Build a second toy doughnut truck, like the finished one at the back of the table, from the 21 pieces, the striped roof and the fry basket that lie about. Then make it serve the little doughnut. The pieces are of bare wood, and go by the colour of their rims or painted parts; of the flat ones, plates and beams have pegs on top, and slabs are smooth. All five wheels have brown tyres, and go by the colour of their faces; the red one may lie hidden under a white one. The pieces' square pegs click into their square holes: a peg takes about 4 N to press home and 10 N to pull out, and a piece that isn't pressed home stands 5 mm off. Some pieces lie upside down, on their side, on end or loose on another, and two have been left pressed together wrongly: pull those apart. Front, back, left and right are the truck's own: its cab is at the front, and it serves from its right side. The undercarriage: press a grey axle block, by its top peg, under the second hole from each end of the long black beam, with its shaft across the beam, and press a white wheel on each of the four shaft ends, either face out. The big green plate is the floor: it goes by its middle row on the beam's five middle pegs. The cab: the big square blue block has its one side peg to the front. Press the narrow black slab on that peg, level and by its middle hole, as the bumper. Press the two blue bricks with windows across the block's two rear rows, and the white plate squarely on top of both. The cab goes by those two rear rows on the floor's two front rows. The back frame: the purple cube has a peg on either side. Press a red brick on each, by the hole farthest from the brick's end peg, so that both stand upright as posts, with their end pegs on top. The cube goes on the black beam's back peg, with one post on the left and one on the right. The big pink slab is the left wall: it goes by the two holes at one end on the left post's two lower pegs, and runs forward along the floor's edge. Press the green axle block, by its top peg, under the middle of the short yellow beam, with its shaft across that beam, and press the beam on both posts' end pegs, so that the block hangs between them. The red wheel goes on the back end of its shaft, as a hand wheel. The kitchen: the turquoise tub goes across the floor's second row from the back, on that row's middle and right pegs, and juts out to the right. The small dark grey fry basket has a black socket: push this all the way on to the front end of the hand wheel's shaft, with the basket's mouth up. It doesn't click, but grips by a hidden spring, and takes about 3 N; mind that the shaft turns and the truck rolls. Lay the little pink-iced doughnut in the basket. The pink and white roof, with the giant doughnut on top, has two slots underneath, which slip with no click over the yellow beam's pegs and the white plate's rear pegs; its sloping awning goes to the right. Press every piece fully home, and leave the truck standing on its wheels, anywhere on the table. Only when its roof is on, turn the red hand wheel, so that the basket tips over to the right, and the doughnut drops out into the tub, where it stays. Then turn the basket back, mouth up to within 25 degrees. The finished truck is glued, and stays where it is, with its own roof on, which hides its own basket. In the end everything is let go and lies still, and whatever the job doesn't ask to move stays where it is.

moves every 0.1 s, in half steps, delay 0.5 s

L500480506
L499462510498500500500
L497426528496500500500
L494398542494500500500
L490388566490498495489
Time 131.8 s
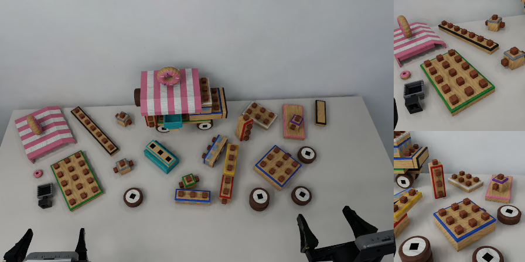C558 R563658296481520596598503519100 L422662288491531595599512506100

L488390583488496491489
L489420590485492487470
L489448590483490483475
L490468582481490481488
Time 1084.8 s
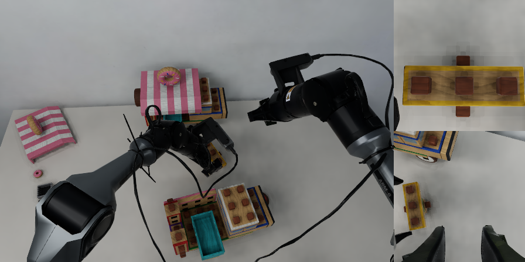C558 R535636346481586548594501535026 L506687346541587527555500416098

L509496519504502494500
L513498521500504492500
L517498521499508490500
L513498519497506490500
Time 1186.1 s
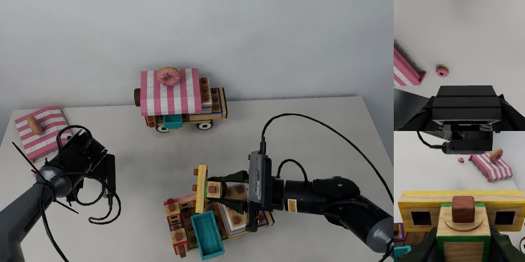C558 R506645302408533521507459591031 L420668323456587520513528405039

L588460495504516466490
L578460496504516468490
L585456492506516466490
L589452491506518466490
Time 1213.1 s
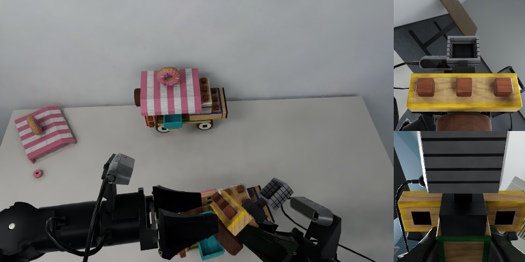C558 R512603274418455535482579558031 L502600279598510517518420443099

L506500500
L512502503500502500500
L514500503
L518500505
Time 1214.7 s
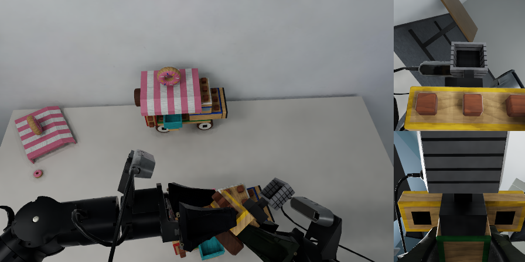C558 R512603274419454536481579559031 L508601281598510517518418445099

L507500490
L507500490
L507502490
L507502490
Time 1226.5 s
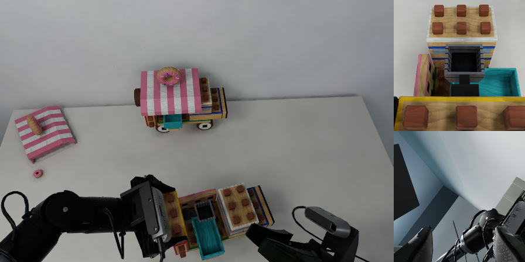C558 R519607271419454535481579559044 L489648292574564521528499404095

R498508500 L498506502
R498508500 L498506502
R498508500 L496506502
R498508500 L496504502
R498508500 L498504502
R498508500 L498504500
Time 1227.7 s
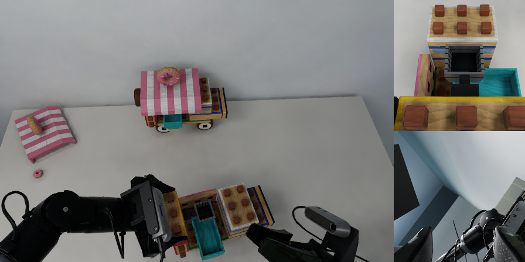C558 R519607271419454535481579559044 L489648292574564521528499404095

R498508500 L498506502
R498508500 L496506504
R498508500 L496510502
R500508502 L498516502
R500508502 L496518502
R498508500 L496516502
R498508500 L498514502
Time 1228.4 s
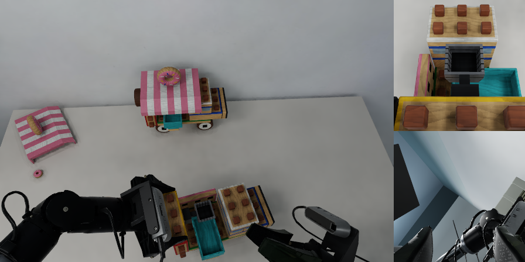C558 R519607271419454535481579559044 L489648292574564521528499404095

R498508500 L498514504
R498508500 L496514504
R498508500 L496514502
R498508500 L496514500
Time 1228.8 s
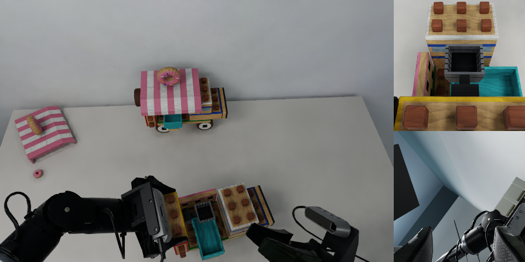C558 R519607271419454535481579559044 L489650292574564521528499404095

R498508500 L496514502
R498508502 L496514502
R500508502 L498514502
R498508502 L496516502
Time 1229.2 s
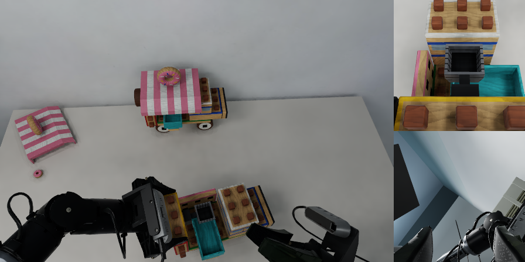C558 R519607271419454535481579559044 L489651292574564521527499404095

R498508500 L496518500
R498508500 L496516500
R498508500 L496516500
R498508500 L498516500
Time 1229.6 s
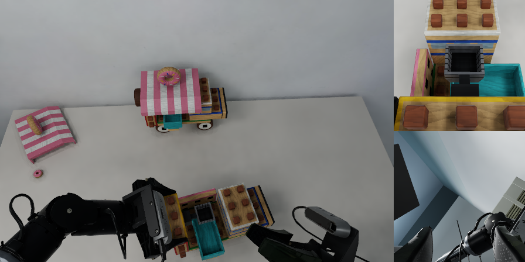C558 R519607271419454535481579559044 L489652292574564521528500404095

R498508500 L498516500
R498508502 L496516500
R500508502 L496512500
R500508502 L496508500
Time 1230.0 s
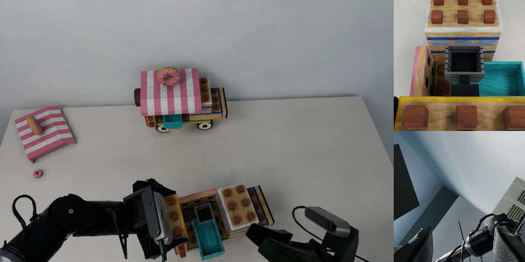C558 R519607271419454535481579559044 L489654293574564521528500404095

R498508500 L496508500
R498508500 L496508500
R498508500 L496508500
R498508500 L496508500
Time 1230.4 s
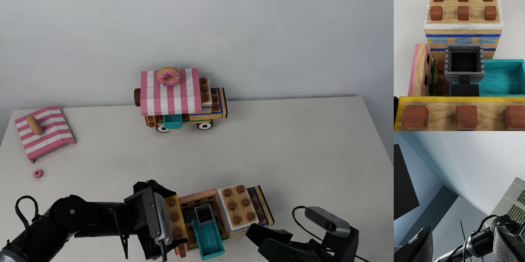C558 R519607271419454535481579559044 L489655293574564521528499404095

R498508500 L496508500
R498508500 L496506500
R498508500 L498504500
R498508502
R500508502
R498508500
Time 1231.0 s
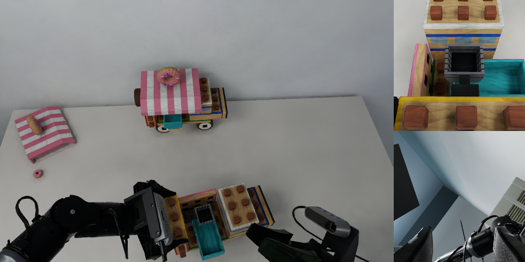C558 R519607271419454535481579559044 L489655293574564521528499404095

R498508500
R498508500
R498508502
R498508500
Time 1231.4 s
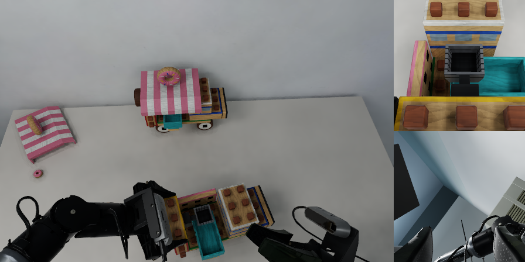C558 R519607271419454535481579559044 L488656293574564521528499404095

R498508500
R498508502
R498508500
R498508500
R498508500
R498508500
R498508500
R498508500
R500508502
R500508502
R498508500
R498508500
R498508500
R498508500 L500502500
R498508500 L500504500
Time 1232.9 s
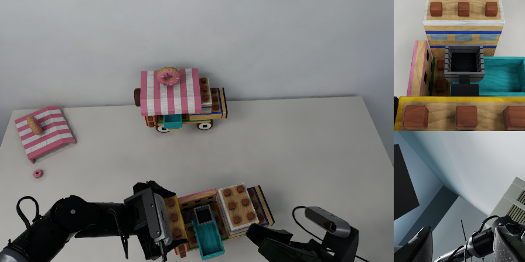C558 R519607271419454535481579559044 L488656293574564521528499404095

R498508500 L500504500498500500490
R498508500 L500506500
R498508500 L500508500
R500508502 L500508500496500500490
R498508502 L502508500
R498508500 L502506500
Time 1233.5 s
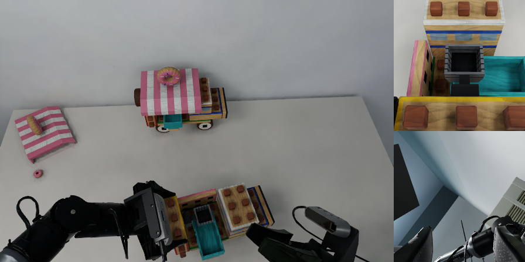C558 R519607271419454535481579559044 L488656293574564521528499404095

R498508500 L502508500
R498508500 L502508500496500500490
R498508500 L502508500
R498508500 L502506500496500500490
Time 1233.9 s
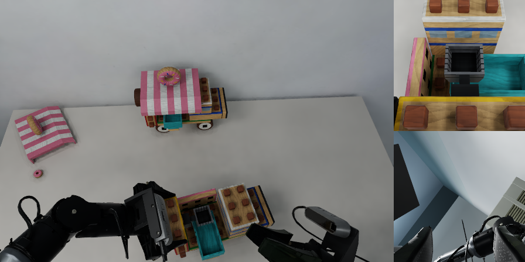C558 R519607271419454535481579559044 L488657293573565521528499404095

R498508502 L502504500
R498508502
R498508500
R498508500
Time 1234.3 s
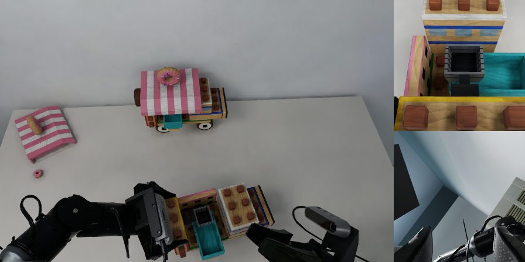C558 R519607271419454535481579559044 L488658293573565520528498404095

R498508500
R498508500 L500500500
R498508500
R498508500
R498508502
R500508502 L498508498502500500490
R498508500 L494518494
R498508500 L489534487500500504490
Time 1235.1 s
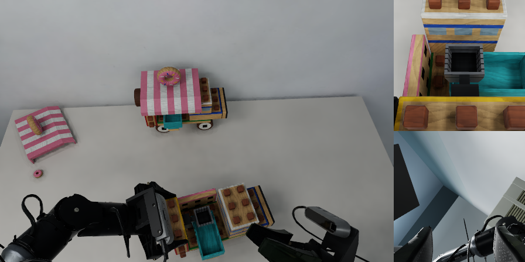C558 R519607271419454535481579559044 L488658293573565520528497404095

R498508500 L485548479493502510490
R498508502 L479560473491504514490
R498508500 L476572467487504517490
R498508500 L474578461485506519490
R498508500 L470580458485506519490
R498508500 L470576460485506519490
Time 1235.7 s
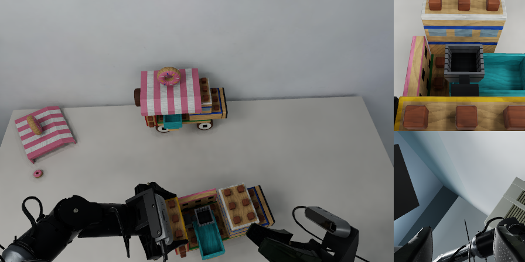C558 R519607271419454535481579559044 L488659293574564520528498404095

R498508500 L472574460485506519490
R498508500 L472574460485506519490
R500508502 L472574460485506519490
R500508502 L483546475493504512490
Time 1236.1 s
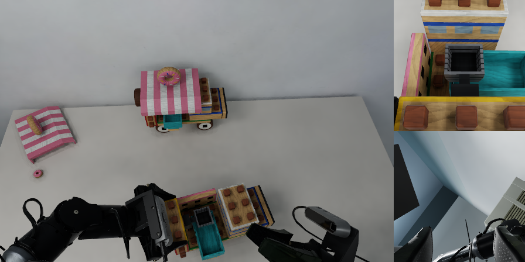C558 R519607271419454535481579559044 L488659293574564521529498404095

R498508500 L495518490500502506490
R498508500 L498502498502502502490
R498508500 L502488504506500498490
R498508500
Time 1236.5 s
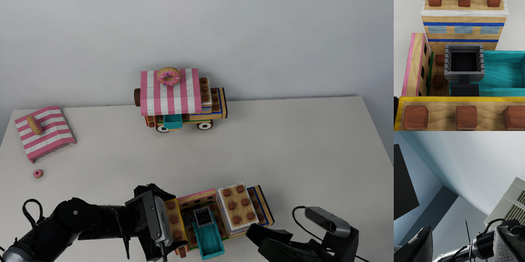C558 R519607271419454535481579559044 L488659293574564521529498404095

R498508500
R498508500
R498508502
R498508502
R500508500
R498508500
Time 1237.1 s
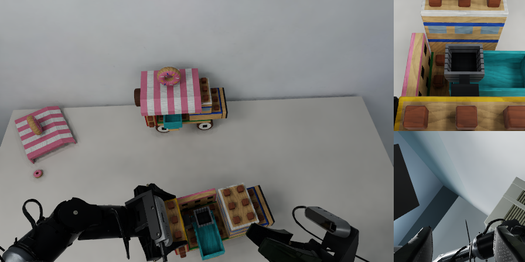C558 R519607271419454535481579559044 L488659293574564521529498404095

R498508500
R498508500
R498508500
R498508500
R498508502
R500508502
R498508500
R498508500
R498508500
R498508502
R498508500
R498508500
R498508500
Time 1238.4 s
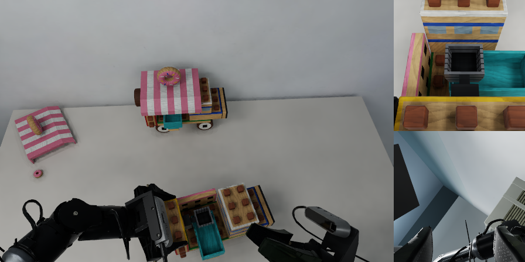C558 R519607271419454535481579559045 L488659292574564521529499404095

R498508500
R498508500
R498508500
R500508502
R500508502
R498508500 L500502500500500500514
R498508500 L500502500500500500505
R498508500
R498508500 L502498496
R498508500 L504498496492498498500
R498508500 L504498496492498498500
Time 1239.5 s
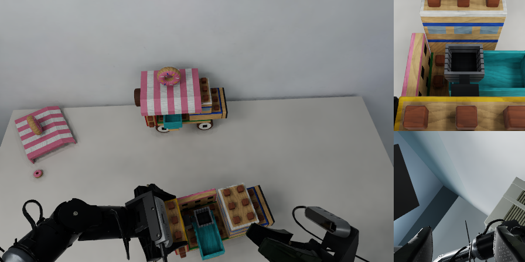C558 R519607271419454535481579559045 L488659292574564521528499404095

R498508500 L494492494494498498500
R498508502 L486484491494498498500
R500508502 L467468488492496498500
R498508500 L447452487490494497500
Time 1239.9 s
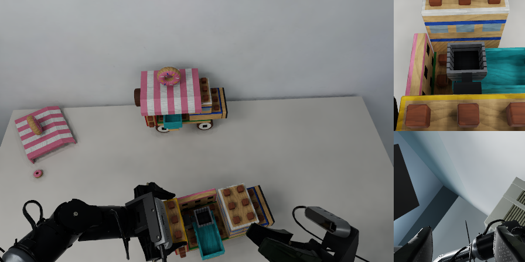C558 R519607271419454535481579559045 L488660293573564522527502404099

R498508500 L437458509486484499484
R498508500 L438468531484476503484
R498508500 L450478539484474503491
R498508500 L449490551484468503480
R498508500 L447502557480466505481
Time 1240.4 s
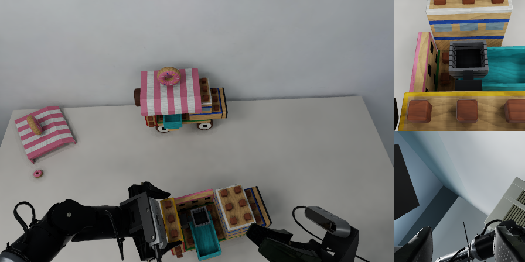C558 R519607271419454535481579559045 L482658293572565524529503404099

R500508502 L453510554480468505490
R500508502 L449514553480468505480
R498508500 L441524553480466507480
R498508500 L441526547480468507490
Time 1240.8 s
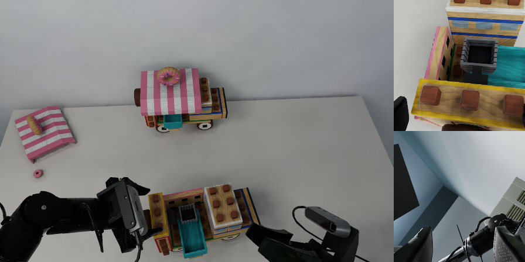C558 R519607271419454535481579559045 L473654298567569529540499408075

R498508500 L436532543479468509500
R498508500 L434536539478468507500
R498508500 L440534531476472505500
R498508500 L440532529476472505500
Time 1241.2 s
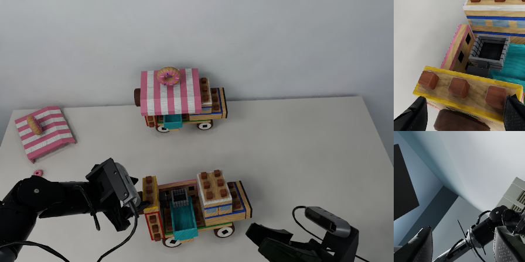C558 R519607271419454535481579559045 L466654308560572536556495417047

R500508502 L438518537482468501500
R498508502 L442514537484468499500
R498508500 L436516537486466499500
R498508500 L432518538486462501500
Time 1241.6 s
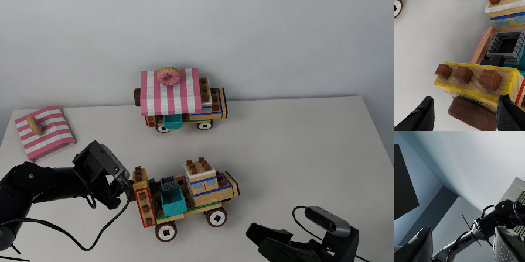C558 R519607271419454535481579559045 L454659317548578541570495429046

R498508500 L434518537486464501500
R498508500 L430520532486464501500
R498508500 L426522530486462499500
R498508502 L428522528488464499500
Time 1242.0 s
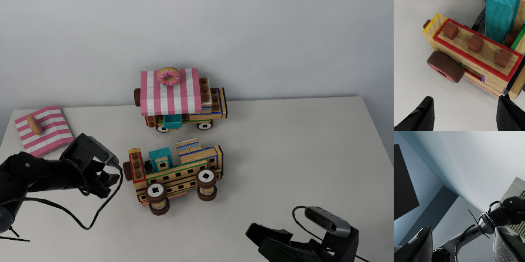C558 R519607271419454535481579559045 L442663323538583542581492442046

R500508502 L427524526488464499500
R498508500 L423528524488462499500
R498508500 L425528522490462499500
R498508500 L423528518490462499500
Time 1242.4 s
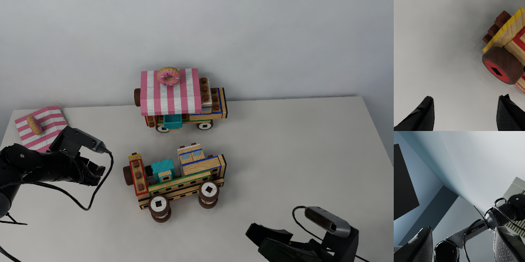C558 R519607271419454535481579559045 L430667328527586542590493458046

R498508500 L421528516490462499500
R498508500 L419528514490462499500
R498508500 L417530512492462500500
R498508502 L417532510492462502500
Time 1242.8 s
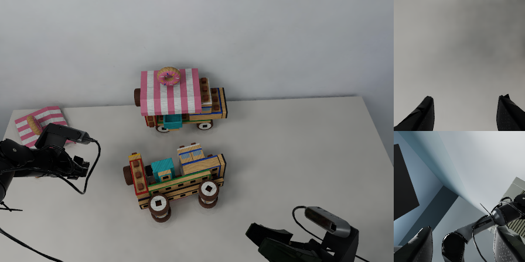C558 R519607271419454535481579559045 L418673332517589542596493474046

R498508502 L415532508492462502500
R500508502 L444520505494472500500
R498508500 L444520503496472498500
R498508500 L444520501496472498500
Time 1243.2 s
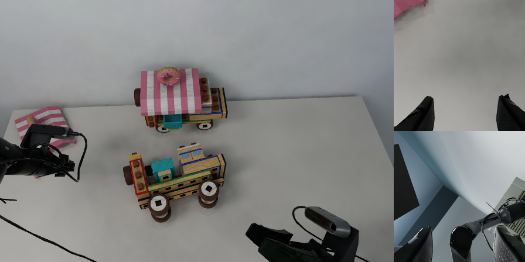C558 R519607271419454535481579559045 L406678333509591540599495490046

R498508500 L440522501496472498500
R498508500 L446518501496474498500
R498508500 L466510502498480498500
R498508500 L474510503498482498500
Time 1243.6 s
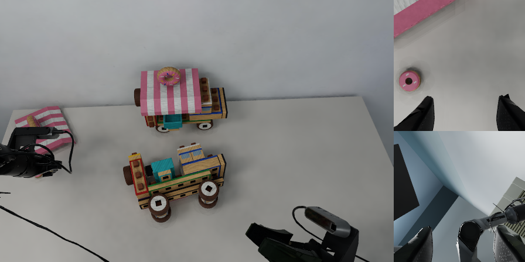C558 R519607271419454535481579559045 L395682334501593538600498504046

R500508502 L478512503498484498500
R498508500 L478514503498486496500
R498508500 L478512503498486496500
R498508500 L480510503500486496500
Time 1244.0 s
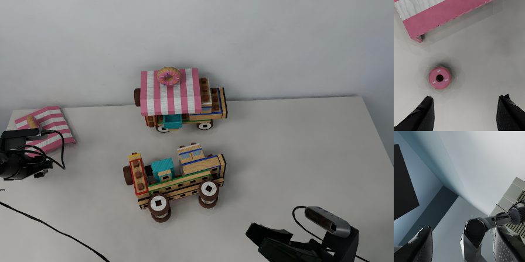C558 R519607271419454535481579559045 L387686333495593536599499514046

R498508502 L486504503500488496500
R498508500 L492506506500490496500
R498508500 L494510506500490496500
R498508500 L496512508500492496500
